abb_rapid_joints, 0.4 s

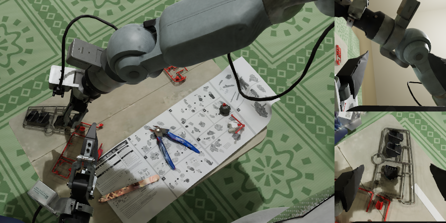R joints 19 78 -82 71 89 -23 5, 577 157 58, 34 53 -77, 84 -54 0, 82. L joints 47 -16 40 -115 -135 -18 44, 396 128 230, 76 -65 8, -15 -6 99, 75. Camera 52 183 950, 39 -23 -89, -51 -86 0
T_ROB_R: MoveAbsJ [18.9,77.8,-81.8,71.5,88.7,-23.4,5.4], vmax, fine, tool0;
T_ROB_R: g_MoveTo 81.8;
T_ROB_L: MoveAbsJ [47.0,-16.1,40.3,-115.1,-134.6,-18.1,44.0], vmax, fine, tool0;
T_ROB_L: g_MoveTo 75.2;

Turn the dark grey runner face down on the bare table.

T_ROB_R: MoveAbsJ [16.3,79.3,-82.9,68.2,87.0,-20.5,4.6], vmax, fine, tool0;
T_ROB_R: g_MoveTo 82.3;
T_ROB_L: g_MoveTo 75.7;
